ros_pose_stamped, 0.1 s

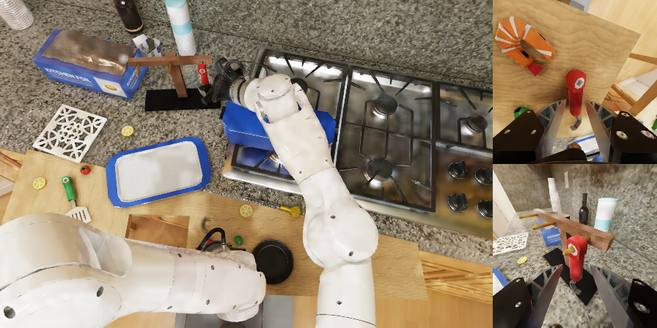R 728 87 144, 55 68 -48, 77 -64 -3, 49. L 285 46 17, 32 30 -90, -22 95 24, 33. Camera 174 -56 849, 40 2 -92, 5 -100 0
right_pose: {position: {x: 0.7278, y: 0.0874, z: 0.1444}, orientation: {x: -0.782, y: -0.357, z: -0.458, w: 0.228}}
right_gripper: {position: 0.0490}
left_pose: {position: {x: 0.2849, y: 0.0459, z: 0.0172}, orientation: {x: -0.089, y: 0.970, z: 0.139, w: 0.176}}
left_gripper: {position: 0.0327}

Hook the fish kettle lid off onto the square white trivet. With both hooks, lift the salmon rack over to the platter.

right_pose: {position: {x: 0.7278, y: 0.0875, z: 0.1446}, orientation: {x: -0.782, y: -0.357, z: -0.458, w: 0.227}}
right_gripper: {position: 0.0441}
left_pose: {position: {x: 0.2841, y: 0.0474, z: 0.0145}, orientation: {x: -0.088, y: 0.970, z: 0.140, w: 0.176}}
left_gripper: {position: 0.0296}
